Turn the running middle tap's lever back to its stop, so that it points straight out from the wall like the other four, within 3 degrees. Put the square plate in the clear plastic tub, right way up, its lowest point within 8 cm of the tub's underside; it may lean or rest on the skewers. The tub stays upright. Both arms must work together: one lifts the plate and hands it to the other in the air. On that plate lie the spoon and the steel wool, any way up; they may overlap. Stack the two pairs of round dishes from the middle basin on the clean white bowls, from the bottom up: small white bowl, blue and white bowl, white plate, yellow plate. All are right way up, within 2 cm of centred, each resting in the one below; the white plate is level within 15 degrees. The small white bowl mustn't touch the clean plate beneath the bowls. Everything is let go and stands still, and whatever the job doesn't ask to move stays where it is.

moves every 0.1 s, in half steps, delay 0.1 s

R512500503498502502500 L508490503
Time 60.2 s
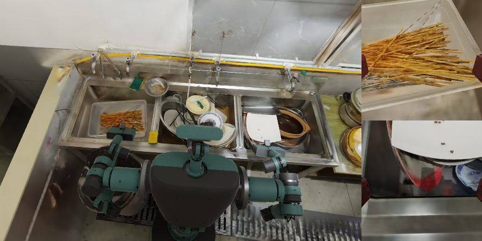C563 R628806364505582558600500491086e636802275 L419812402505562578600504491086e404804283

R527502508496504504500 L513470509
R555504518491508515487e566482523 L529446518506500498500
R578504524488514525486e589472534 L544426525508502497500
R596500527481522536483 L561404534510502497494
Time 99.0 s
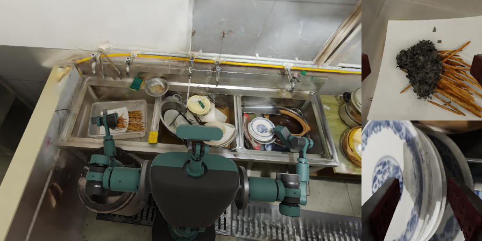C563 R659827394477580555564555446037e657794287 L383825425486581556598502521082e417802324

hold
R502490494 L500484500
R503476492 L500470498
R497448488 L518442499500504500495
R493426484 L536420497500508500495
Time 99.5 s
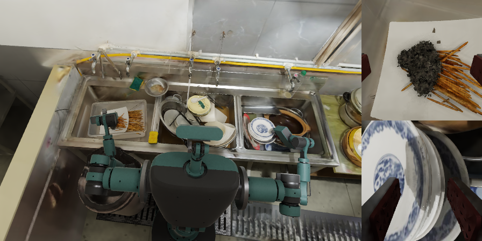C563 R659825393478581554564554446037e657793287 L383823424486582556598502521082e417801325

R462430501498500502500 L568414501502518500489
R433442519 L596422501502528500489
R404454533498500504500 L614422502502532500489
R389462540496502506500 L618420501502532500489
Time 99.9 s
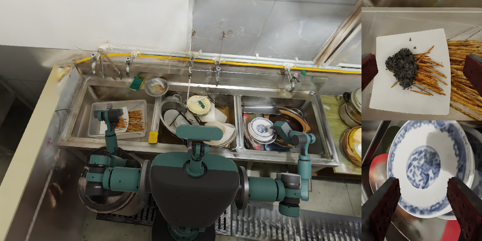C563 R650810394477581554562555444037e658791294 L400804424495582558600502506068e420798334

R379470545494502506500 L620420501504532498489
R377476547496502504500 L620420501504534498489
R373484547496500504495 L622420501502534500489e528462558
R371490547496500506495 L622418501502532500489e532456560
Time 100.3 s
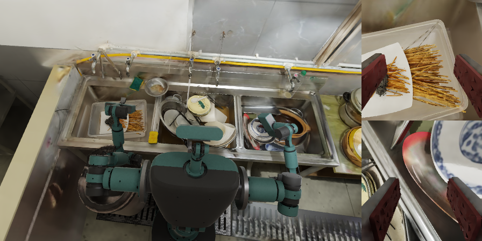C563 R624804403474582551558555441036e648793310 L425788424510581558598501482052e427792344

R373496547496502506500e415502568 L604428502504528500489
R373498547494502506500e408500563 L590438501504526498489
R371504546494502506500 L562458501502518498489
R371508546496502504500 L540474501500510500492
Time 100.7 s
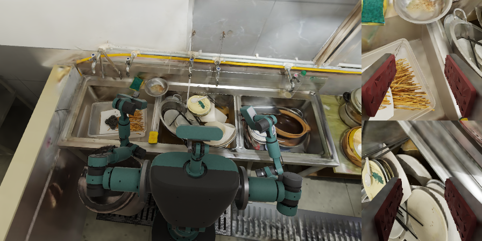C563 R601803412472582549555556438033e634793323 L444775424521579557593501464039e433785354

R373518545496502504500 L518488501
R375524547496502506500 L504498500
R385534542494500506500
R393540542496500504500e417486520
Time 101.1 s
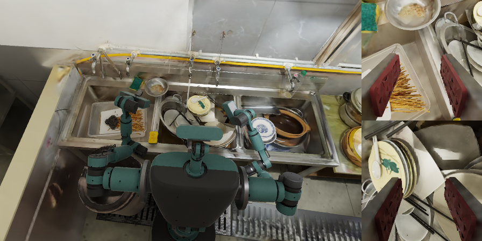C563 R572808423469583546551556434033e616790332 L450771424524579556591501460032e435782356

R415548540498502502500e427488511
R432554535498500502500
R462542525
R483528517
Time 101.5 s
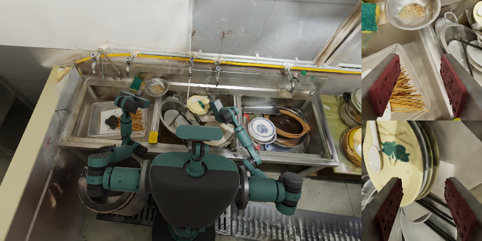C563 R556817430467583545549556433033e604788335 L450771424524579556591501460032e435782356

R495514508
R500504502
hold
hold
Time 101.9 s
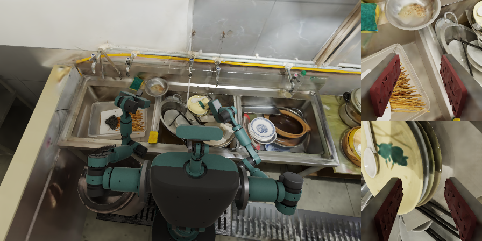C563 R554821432467583545549556433033e603787335 L450771424524579556591501460032e435782356

R494508504
R491516511
R487526517
R482534521
R485528517
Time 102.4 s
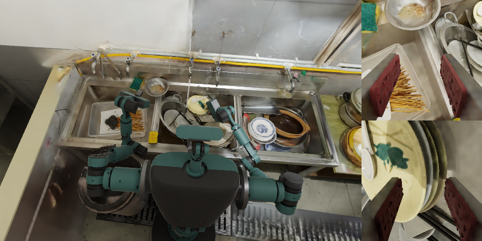C563 R552825435467583545549556433033e602786336 L450771424524579556591501460032e435782356

R491520513
R493508511
R493498509e482494505
R496496504e486496501
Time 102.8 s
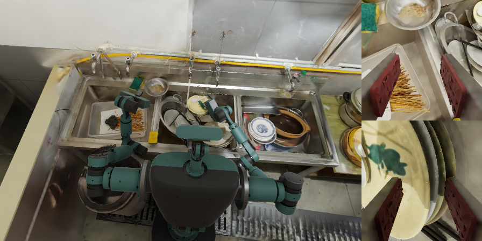C563 R550829438468583545549556433033e600784338 L450771424524579556591501460032e435782356

hold
R500498500502500504500
R500496502504500506500
R500494502508500505500
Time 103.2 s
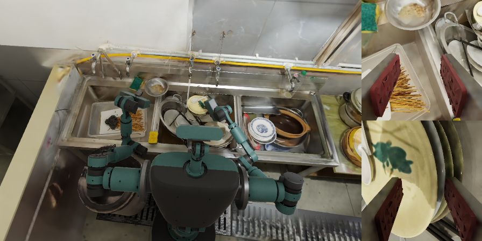C563 R550828438467582546549557434033e598785337 L450771424524579556591501460032e435782356

R498492500511500507500
R500492500511500507500
R500492500511500507500
R498494502511500507500
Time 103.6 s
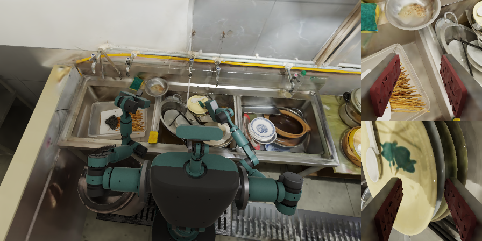C563 R549827438463578551546562437033e600788334 L450771424524579556591501460032e435782356

R498498504509500507500
R496500506509500507500
R494502506509500507500e491512483
R495504508509500507500e491510483
